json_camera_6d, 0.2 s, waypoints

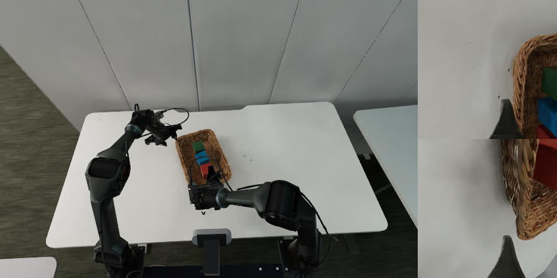R 40 181 915, 28 0 96, -14 -99 4, 49. L -172 7 1002, 26 37 89, 91 -41 -10, 48. Camera 980, -2 -54 -84
{"right": {"position": [0.040, 0.181, 0.915], "rotation": [-0.950, 0.149, 0.274, -0.143, -0.989, 0.041], "gripper": 0.049}, "left": {"position": [-0.172, 0.007, 1.002], "rotation": [-0.326, -0.833, 0.447, 0.908, -0.408, -0.097], "gripper": 0.048}}

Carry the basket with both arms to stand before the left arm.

{"right": {"position": [0.047, 0.181, 0.917], "rotation": [-0.928, 0.199, 0.315, -0.195, -0.980, 0.044], "gripper": 0.048}, "left": {"position": [-0.162, 0.010, 1.011], "rotation": [-0.319, -0.814, 0.486, 0.908, -0.410, -0.091], "gripper": 0.048}}
